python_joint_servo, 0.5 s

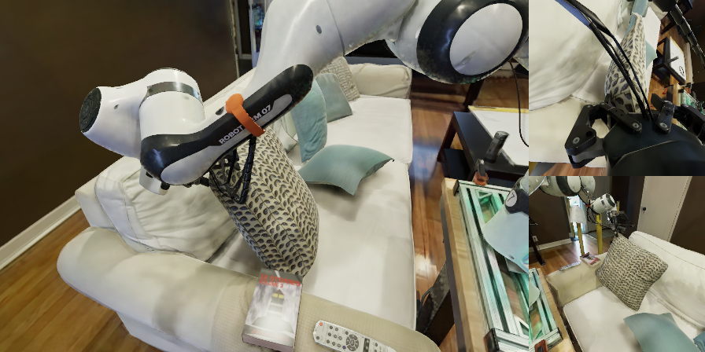R joints 22 57 0 -58 -33 87 -93, 666 115 562, -18 -65 -73, -80 -33 49, 89. Camera 336 594 961, 34 -74 -58, -92 -39 -4
arm.servo_j([0.388, 1.003, 0.003, -1.018, -0.575, 1.523, -1.616])
arm.gripper.move(0.089)

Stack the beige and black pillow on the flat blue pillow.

arm.servo_j([0.373, 0.962, 0.018, -1.086, -0.554, 1.545, -1.587])
